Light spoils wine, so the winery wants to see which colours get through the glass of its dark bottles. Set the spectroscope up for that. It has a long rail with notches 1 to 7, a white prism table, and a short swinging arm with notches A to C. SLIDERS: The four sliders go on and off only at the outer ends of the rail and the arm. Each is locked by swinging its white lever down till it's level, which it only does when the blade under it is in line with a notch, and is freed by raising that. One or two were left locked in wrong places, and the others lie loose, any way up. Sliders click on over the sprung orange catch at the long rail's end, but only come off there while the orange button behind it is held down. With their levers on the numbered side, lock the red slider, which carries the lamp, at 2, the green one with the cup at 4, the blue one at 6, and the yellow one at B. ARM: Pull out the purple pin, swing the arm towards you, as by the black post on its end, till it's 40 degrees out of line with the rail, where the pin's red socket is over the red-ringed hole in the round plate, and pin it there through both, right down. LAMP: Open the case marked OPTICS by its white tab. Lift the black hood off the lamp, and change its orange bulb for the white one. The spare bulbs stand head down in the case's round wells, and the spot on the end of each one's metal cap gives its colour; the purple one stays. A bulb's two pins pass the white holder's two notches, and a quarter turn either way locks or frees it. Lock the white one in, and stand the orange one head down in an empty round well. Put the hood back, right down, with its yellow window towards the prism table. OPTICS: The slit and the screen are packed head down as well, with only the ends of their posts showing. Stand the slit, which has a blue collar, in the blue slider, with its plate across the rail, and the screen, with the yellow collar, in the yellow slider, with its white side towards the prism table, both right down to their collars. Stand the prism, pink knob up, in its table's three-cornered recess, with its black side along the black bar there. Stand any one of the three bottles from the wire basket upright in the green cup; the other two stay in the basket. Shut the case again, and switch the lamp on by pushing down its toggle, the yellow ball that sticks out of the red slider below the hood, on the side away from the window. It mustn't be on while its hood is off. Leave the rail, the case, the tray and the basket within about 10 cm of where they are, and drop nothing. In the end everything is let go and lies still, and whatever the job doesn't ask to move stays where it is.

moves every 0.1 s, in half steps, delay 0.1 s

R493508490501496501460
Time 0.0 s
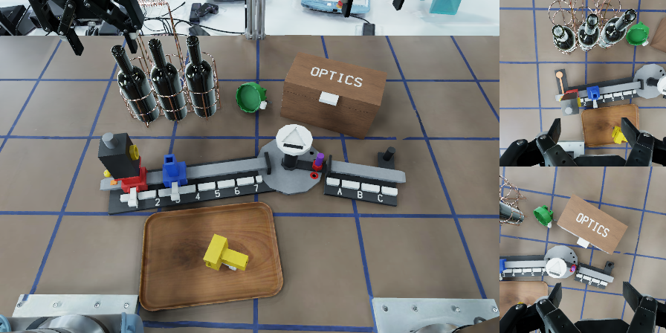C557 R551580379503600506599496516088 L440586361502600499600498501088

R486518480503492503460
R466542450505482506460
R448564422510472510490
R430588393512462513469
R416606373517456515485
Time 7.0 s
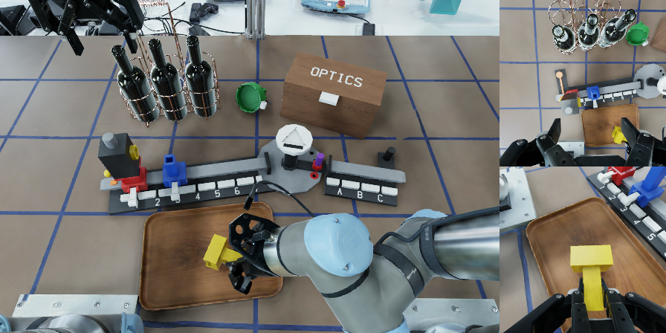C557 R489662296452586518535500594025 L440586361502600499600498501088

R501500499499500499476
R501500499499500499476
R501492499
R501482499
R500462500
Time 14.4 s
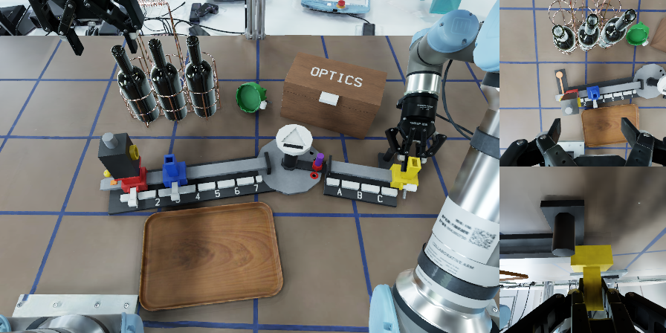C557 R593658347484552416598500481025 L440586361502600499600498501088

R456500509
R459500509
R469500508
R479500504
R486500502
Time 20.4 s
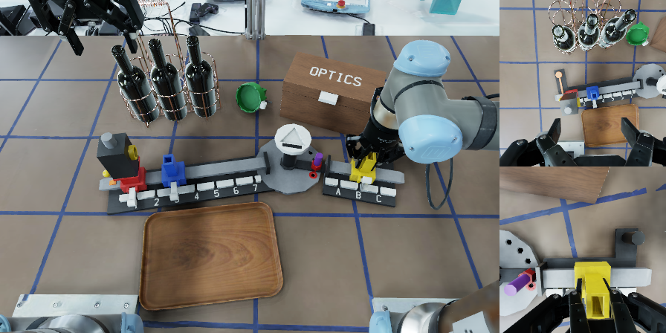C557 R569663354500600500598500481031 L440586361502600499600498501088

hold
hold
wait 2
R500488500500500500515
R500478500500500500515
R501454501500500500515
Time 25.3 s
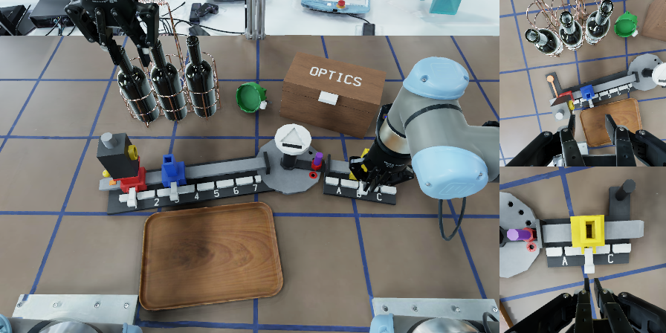C557 R566653335500600500598500478026 L453592361500600496598499479048

R545418559491566511512 L696580516487592504491
R570446588487598515500 L700584514487594504500
R586468611482622519500 L703584514487594504500
R601482627480640522500 L703586514487596504500
R609490639478650526500 L703586514487596504500
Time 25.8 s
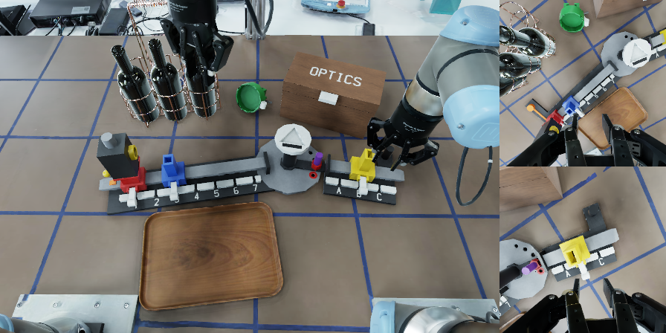C557 R575643347491600495578504438038 L482604364495599490577498437039

R607510633479644525500 L705586516487596504500
R600528626481636524500 L706586514489596505500
R578562597484606518500 L705588513489596505500
R557592572488578514500 L705588513489596505500
R537594548493550507500 L705588513487596504500
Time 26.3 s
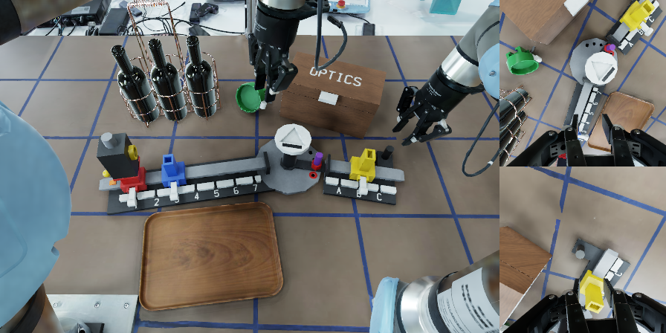C557 R589648365477597497521502402038 L512617367487598488538494408039

R522586529496530504500 L703588514487596504500
R511562514497516503500 L688586510489588503500
R507538507499508501500 L671584506490582501500
R503520503 L622596489499562493500
R501510501 L579608475505544485500
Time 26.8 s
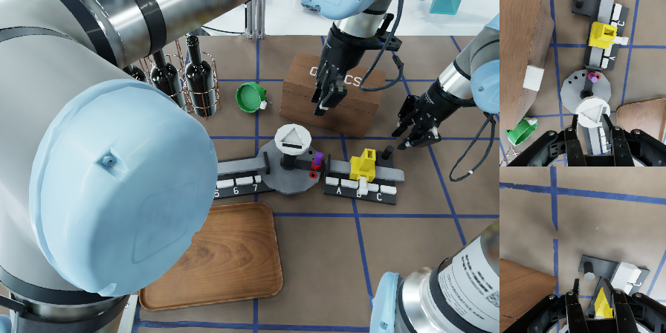C557 R592658368475597498509500400038 L540629368481598490493489401039

R500504500 L529622458511524473500
L495636445514512465500
L480614447515504466500
L473594454514500471500
L478562468509498480500
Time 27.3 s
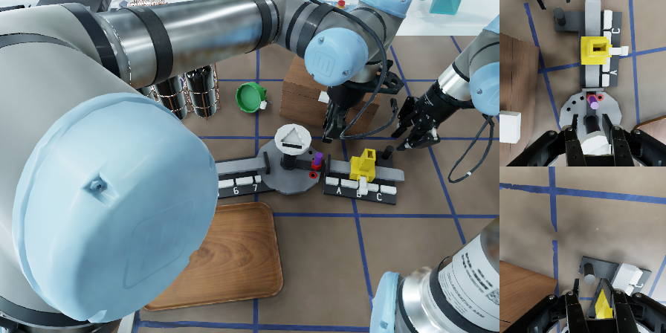C557 R592658368474597498508500400038 L543648362494600498482497402039

L486536480505498487500
L492518488502500493500
L496506496
hold
hold
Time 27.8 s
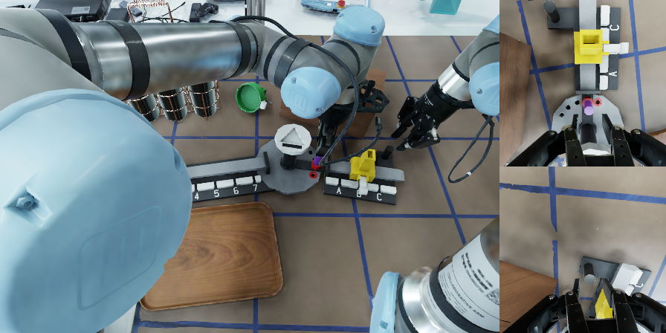C557 R592658368474597498508500400038 L542653360499600499482499402039

hold
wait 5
R496512501 L501516499
R493524501 L504532499
R486546502500500500490 L504558499
R480564499499500501490 L504582496
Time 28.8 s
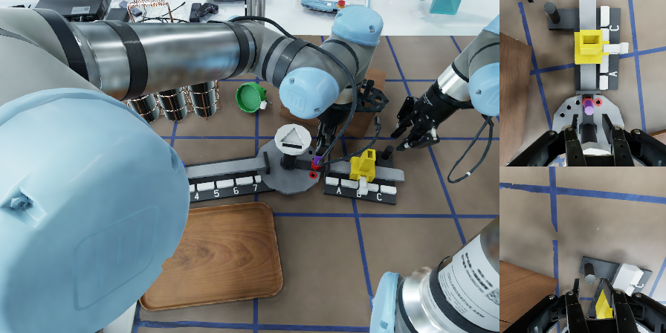C557 R592659368475597498508500400038 L542653360500600500482500402039

R480566499499500501490 L503582497
R482562498 L503574497
R487544498500500500490 L500554497
R492528497500500500494 L500536497
R496516498500500500494 L500522497501500501462
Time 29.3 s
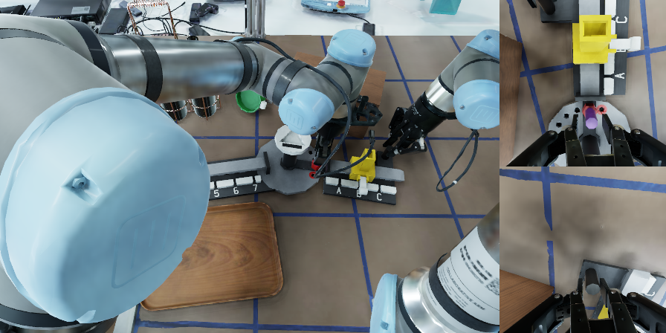C557 R589667369474597498508500400028 L542663360500600500482500402039

R496510498500500500494 L500514497501500501462
R499506499 L500510497501500501462
R499506499 L500506497
R499504499 L500504497500498500473
L499502499500498500483
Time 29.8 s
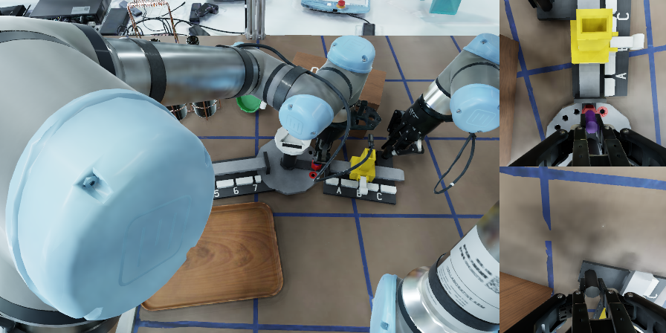C557 R589669368474597498508500400023 L542665360500600501482500402018

L499502499500500500483
L499502499500500500483
hold
L499494499
L499484499
L499468499
L499452499
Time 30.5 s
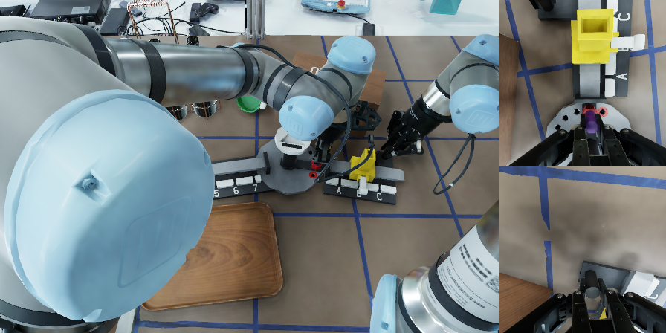C557 R589669368474597498508500400023 L542665360500600501482501402018

L500440500
L501434501
L501446501
L503460503
R502500493500504500500 L501472499499504499490
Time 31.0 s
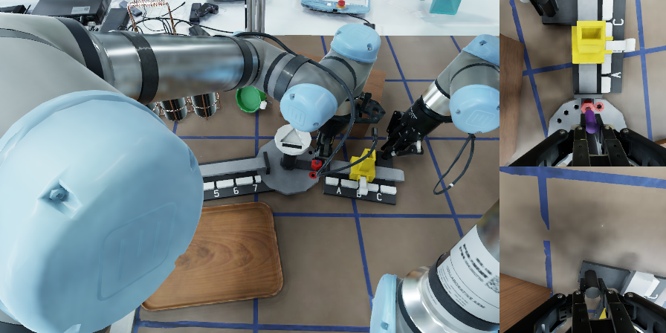C557 R589669368474597498508500400023 L542658359499600500482500402018

R502500484500508500500 L500480497499508499490
R501500455500520500500 L499484490499522499490
R501500428500532500500 L496486484501532499490
R496500399500544500500 L492488477501546499490
R491500379500554500500 L490490469501554499490
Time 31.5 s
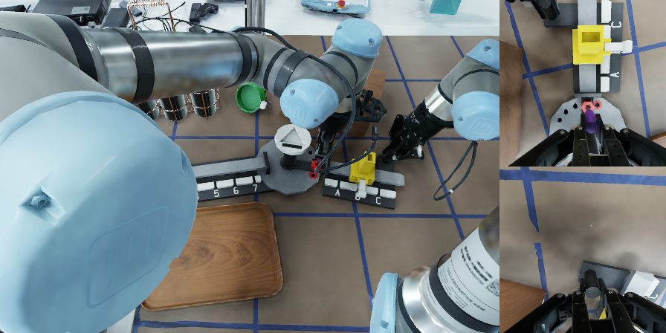C557 R589669362474597500499500400023 L542657358499600500473500404018

R488500388500550500500 L490490471501550499490
R486500403500544500500 L491490476500544500490
R488500426500534500500 L492492483500534500490
R489502445500526500500 L493492487500526500490
R493502463500516500500 L496492493500518500490
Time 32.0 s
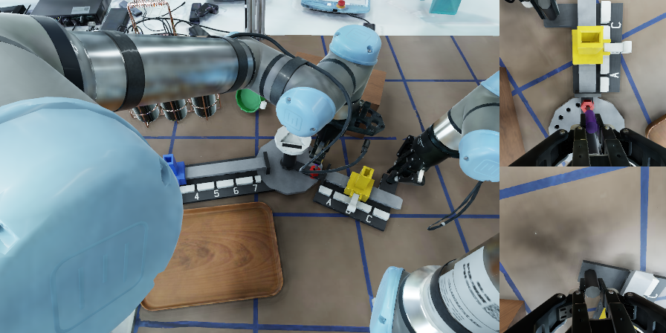C557 R587669349475597506478500402023 L540657354499600500453500412018

R495502477500510500500 L499490496501510499490
R496500487 L499490499501506499490
R499500493 L500490500
L500490500
L501492501
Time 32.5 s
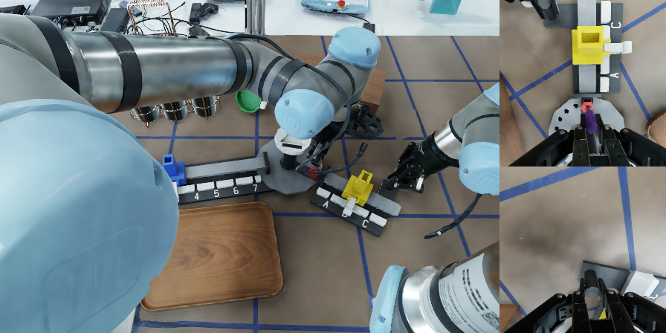C557 R586669345475597507473500404023 L540657353499600500448500414018

L501492501
L501494501
L501496501
hold
hold
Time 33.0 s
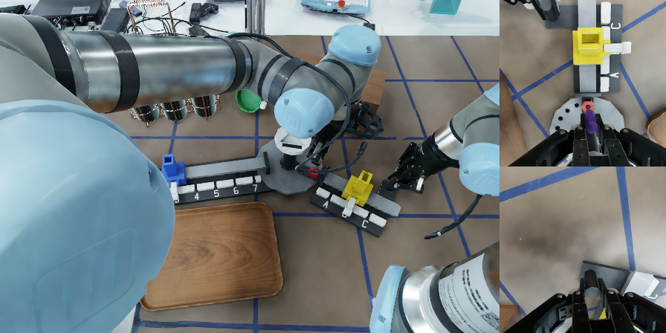C557 R586669345475597507472500404023 L540656353500600501448500415018

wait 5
L497508500
L497512500497500500490
L497518500
L497524500
L499530499
L499534499
L499540499
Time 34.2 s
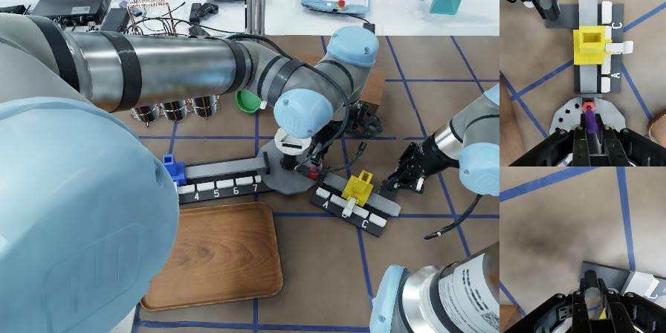C557 R586669345475597507472500404023 L540658354500600500448500415018

L497546497
L499544499
L499540499
L499528499
L499520499
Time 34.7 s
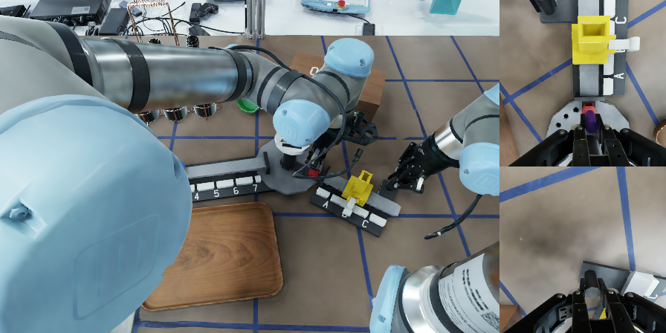C557 R587669345475597507472500404023 L540663354500600500448500415018

L499512499
L499508499
L499506499
L499506499
L499504499
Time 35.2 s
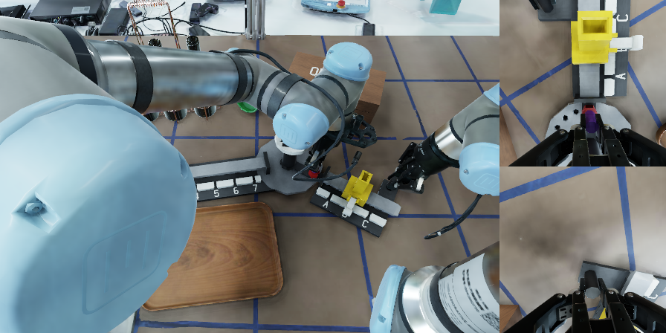C557 R587669345475597507472500404023 L540664354500600500448500415018

hold
hold
hold
hold
R500500500500500500516 L499500499500500500521
R500500500500500500516 L499500499500500500521
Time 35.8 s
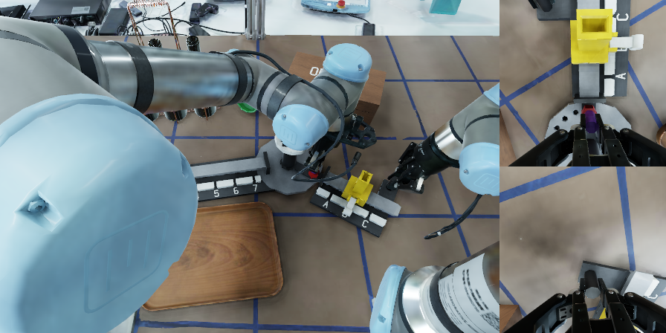C557 R586669345475597507472500404023 L540665354500600500448500415018

R500500500500500500516 L499490499500500500521
R500500500500500500516 L499482499500500500521
R500500500500500500506 L499448499500500500517
L501416499
R501492499 L501380472
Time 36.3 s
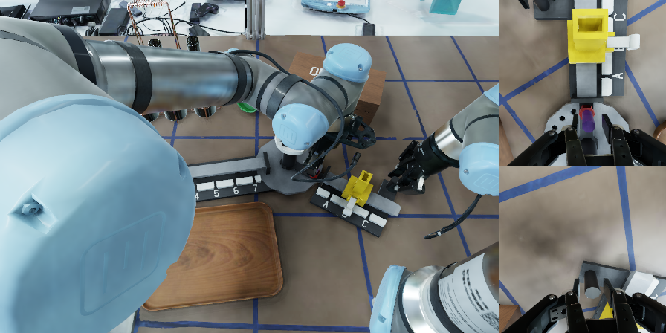C557 R586669345475597507472500404039 L539662353499600499448499415038

R504484499 L497354445
R510452499501498499524 L489350425
R516424499503496497524 L483352415
R504384513511476479524 L448378436
R487356526519456462524 L418402459
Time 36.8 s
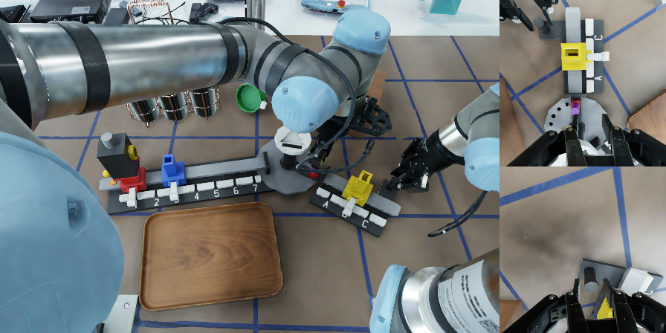C557 R588663345476597507474501403048 L537642344499600499448499415039

R466334543529434443514 L376424491
R450320555535418429500 L342438517
R430334572539408422500 L319446533
R414352587541402418500 L304450542
R389392607543400415500 L295454545
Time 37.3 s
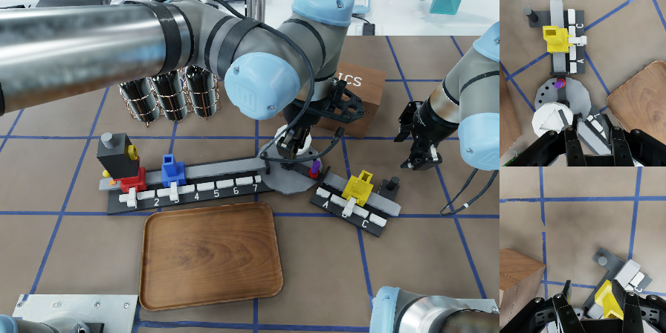C557 R581640352504598519515518403062 L516632344500600499448499415039

R370426625545398414500 L292454548
R355462637545396414500 L291454546
R344488644546396412500 L291454546
R349518634545400416500 L299456544
R356542625542406419500 L309458543
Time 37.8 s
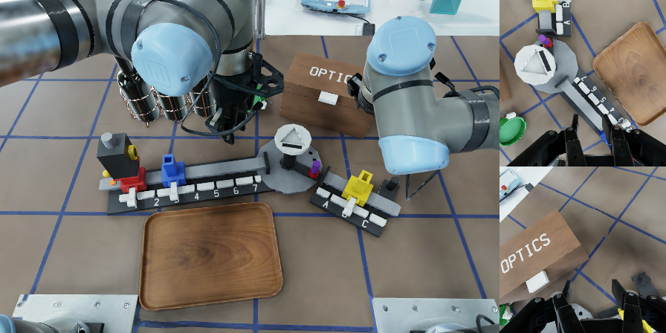C557 R562632372527583549571517432062 L485626352500600499448499415039

R385546597533424436500 L345466534
R412546572526442448500 L378472528
R444532545518462467500 L420480518
R467520526511478479500 L453486511
R483510514506488489500 L476492506
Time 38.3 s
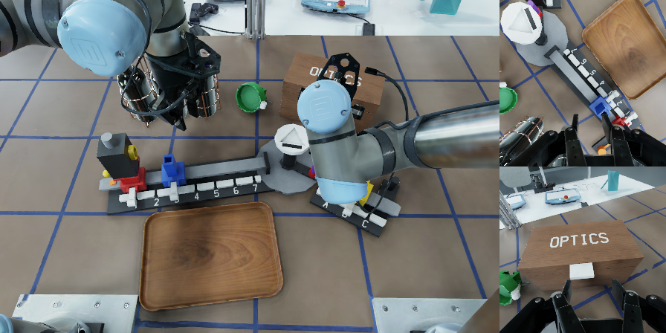C557 R548638385528566570592502462062 L465622356500600499448499415039

R491506505503494494500 L487494504
R496502504 L494496503
hold
hold
L504500499
